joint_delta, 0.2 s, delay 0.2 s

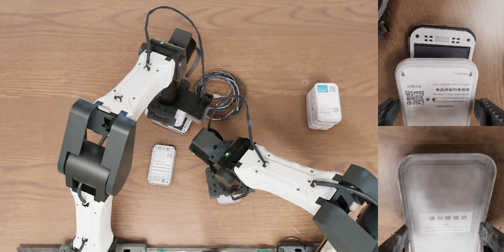R joints 51 99 53 -44 -3 41, 170 -41 17, -4 1 -100, 15 -99 -1, 59. L joints -23 121 92 -63 1 88, 357 100 52, -5 2 -100, -93 35 5, 59. Camera 26 38 890, 33 2 -95, 0 -100 -2

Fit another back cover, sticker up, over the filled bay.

R508512507503515503513 L491516511509498506494
